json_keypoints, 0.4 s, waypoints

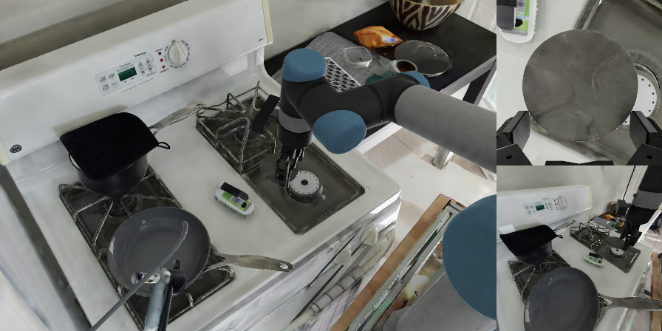R 446 41 118, 1 0 -100, 48 -88 0, 77. Camera -31 521 921, 52 -39 -76, -60 -80 1
{"arm": {"points": [445.0, 40.8, 238.2, 422.6, 83.6, 118.1, 468.9, -2.0, 118.4]}}

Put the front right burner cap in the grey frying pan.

{"arm": {"points": [458.8, 238.5, 242.4, 426.9, 268.0, 122.3, 490.8, 208.8, 122.4]}}
